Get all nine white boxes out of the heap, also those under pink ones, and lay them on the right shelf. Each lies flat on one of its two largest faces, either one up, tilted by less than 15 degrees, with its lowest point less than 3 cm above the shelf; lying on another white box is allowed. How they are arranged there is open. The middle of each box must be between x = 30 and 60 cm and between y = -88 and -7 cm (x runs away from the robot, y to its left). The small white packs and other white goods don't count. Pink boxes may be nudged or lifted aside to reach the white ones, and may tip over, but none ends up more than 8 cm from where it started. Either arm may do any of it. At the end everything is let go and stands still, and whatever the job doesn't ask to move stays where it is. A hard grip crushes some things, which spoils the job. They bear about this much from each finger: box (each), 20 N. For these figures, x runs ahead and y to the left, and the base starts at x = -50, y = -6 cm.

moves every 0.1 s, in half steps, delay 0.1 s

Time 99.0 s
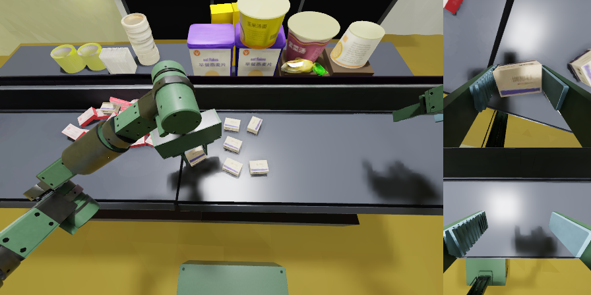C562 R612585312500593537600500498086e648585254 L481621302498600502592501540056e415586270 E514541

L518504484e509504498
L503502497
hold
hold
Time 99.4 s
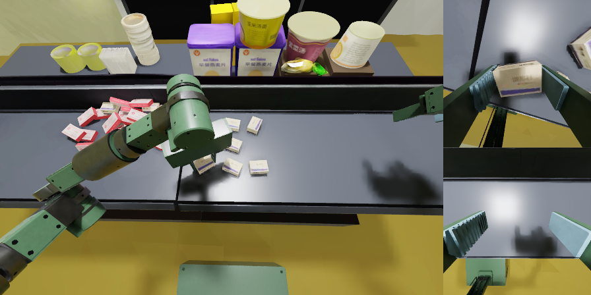C562 R612585312500593537600500498086e648585254 L485622299499600502592501539056e418587269 E514541

hold
L500504500
L500506500500500498500
L502508500
L500508500
L500508500
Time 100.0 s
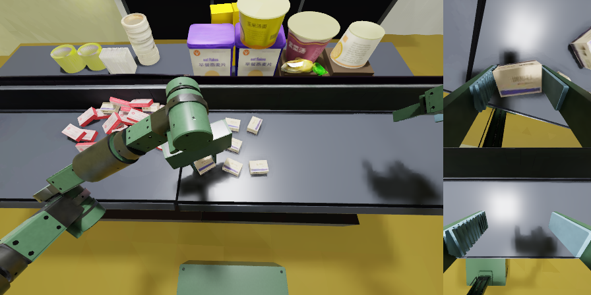C562 R612585312500593537600500498086e648585254 L486623298500600502592499540056e418588269 E514541

L500510502
L500510500
L500508500498502500500e506514493
L500508500e508514492
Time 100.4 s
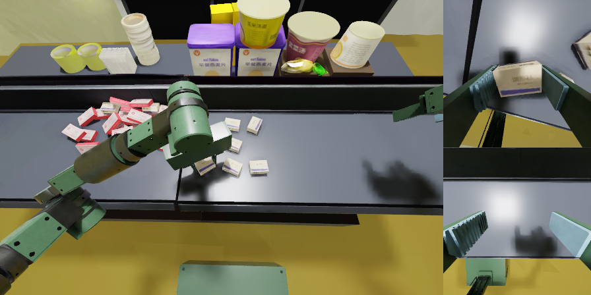C562 R612585312500593537600500498086e648585254 L485625299500600502592499539056e417589268 E514541

L500510500
L502508500
L500504502
hold
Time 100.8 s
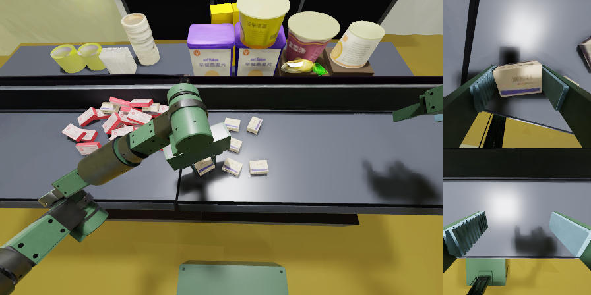C562 R612585312500593537600500498086e648585254 L485627299500600501592499539056e418591267 E514541

hold
hold
L500500500500500500514
L500500500500500500513
hold
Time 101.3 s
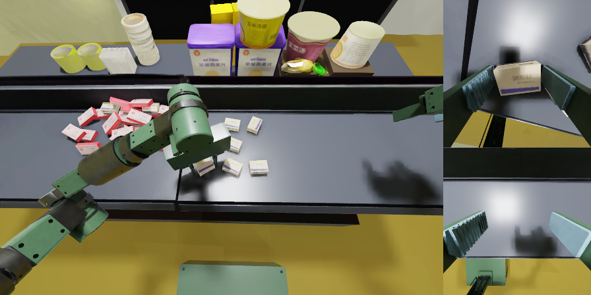C562 R612585312500593537600500498086e648585254 L485627299500600501592499539067e418591267 E514541

hold
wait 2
L500460498
L500420500
L472426504512510501500
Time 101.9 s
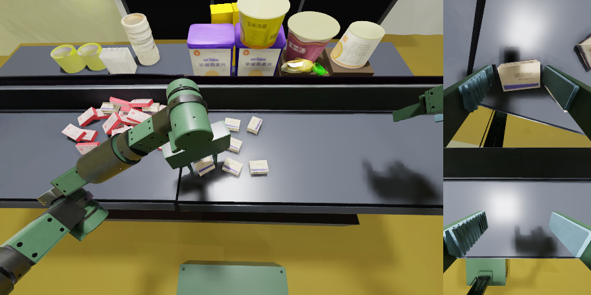C562 R612585312500593537600500498086e648585254 L485625299499600501592500539069e418590268 E514541

L442448503522522503500
L432458503523524505500
L429458504523524505500
L432456503523524505500e423472503
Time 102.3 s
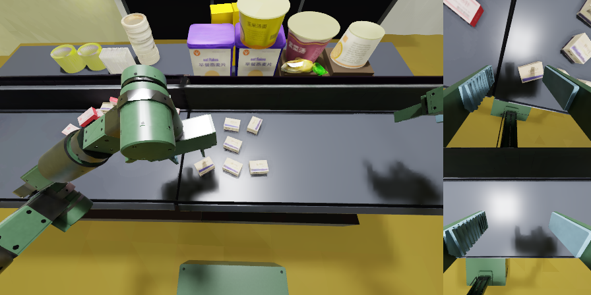C562 R613585311501593537600500497086e648585253 L475610299499599516597497524069e409584270 E514541

L431456505525524506500e422472501
L460474503514514503500
L489494502
hold
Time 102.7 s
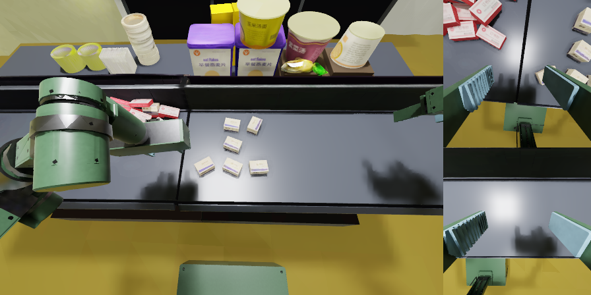C562 R612585312500593537600500498086e648585253 L463603300499596529599498510069e397580270 E514541

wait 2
L497502503e496502499
L488504516500502498500e485506494
L475510529501506496500e468512488
L459514544501508494500e451516480
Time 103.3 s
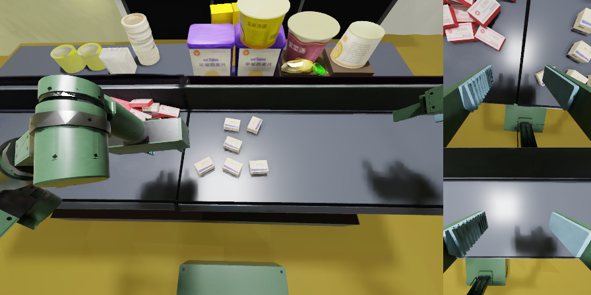C562 R612585312500593537600500498086e648585254 L463603301500596529600497509069e396581270 E514541

L443516559502508492500e440518476
L427516567506510493500e431520470
L411514572509512496500e427518462
L398514577511510496500e424516458
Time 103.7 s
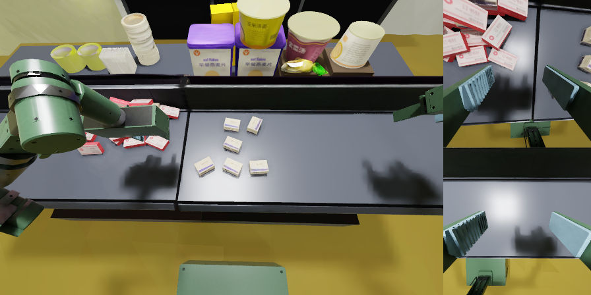C562 R612585312500593537600500498086e648585254 L452606313507595531600492500069e384585265 E514541

L383510578515510499500e423514453
L375504572518510504500e427510452
L370500564519510506500e431506453
L370496556518508510500e437502455
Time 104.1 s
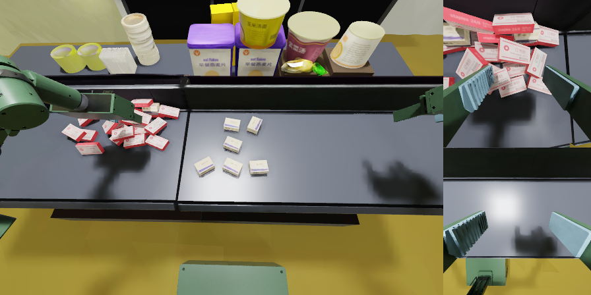C562 R613585312500593537600500498086e648585254 L425608331511590541599494488069e366588254 E514541

L383494545516506512500e448500459
L400492534514506511500e457498465
L425492524510504509500e467498474
L454494512505502505500e481498485
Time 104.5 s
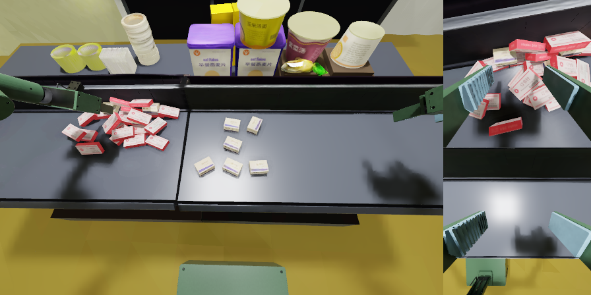C562 R612585312500593537600500498086e648585254 L403607340507586550598502482069e356588246 E514541

L483496504e493498494
hold
hold
hold
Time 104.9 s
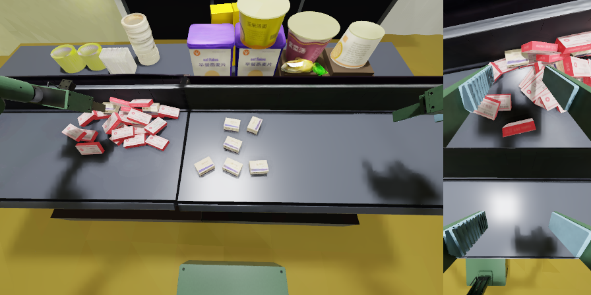C562 R612585312500593537600500498086e648585254 L397606341505585552598505482069e353588244 E514541

hold
L498510508
L499518512501500496500
L499518512
L497516512
L497514512499502498500
